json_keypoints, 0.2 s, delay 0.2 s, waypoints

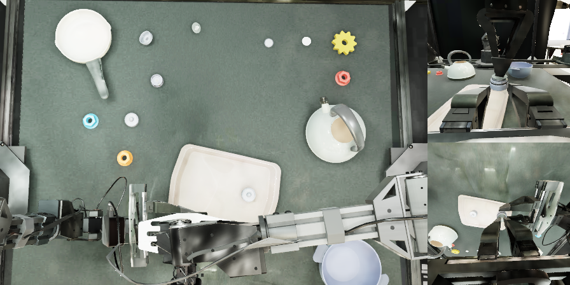R -57 36 127, 1 -1 -100, 0 100 -1, 3. L -55 40 95, 1 -100 8, -100 -1 0, 24. Camera 7 17 856, 11 -3 -99, 0 -100 3
{"right": {"points": [-57.6, 37.0, 247.0, -57.0, 24.0, 127.1, -57.1, 47.4, 126.9]}, "left": {"points": [-55.7, 160.1, 85.8, -77.1, 40.3, 95.3, -32.8, 40.6, 95.3]}}

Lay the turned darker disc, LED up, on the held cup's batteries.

{"right": {"points": [-56.5, 36.8, 247.6, -56.1, 16.7, 127.8, -56.3, 54.7, 127.4]}, "left": {"points": [-55.7, 160.3, 86.7, -72.8, 40.6, 95.4, -37.5, 40.8, 95.5]}}
